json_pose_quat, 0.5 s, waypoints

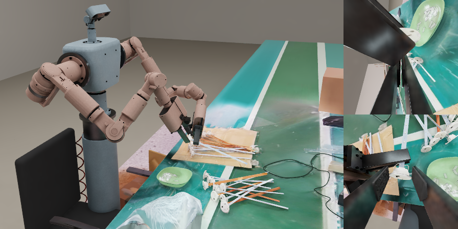R 504 -65 162, 44 25 -86, -4 -95 -30, 42. L 541 -66 143, 18 -92 -35, -22 31 -93, 2. Camera 978 -1621 863, -32 88 -34, 94 34 0
{"right": {"position": [0.504, -0.065, 0.162], "rotation": [0.143, -0.963, 0.052, -0.223], "gripper": 0.042}, "left": {"position": [0.541, -0.066, 0.143], "rotation": [0.013, -0.142, 0.808, -0.571], "gripper": 0.002}}

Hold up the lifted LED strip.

{"right": {"position": [0.496, -0.067, 0.170], "rotation": [0.144, -0.963, 0.052, -0.222], "gripper": 0.048}, "left": {"rotation": [0.016, -0.147, 0.808, -0.570], "gripper": 0.000}}
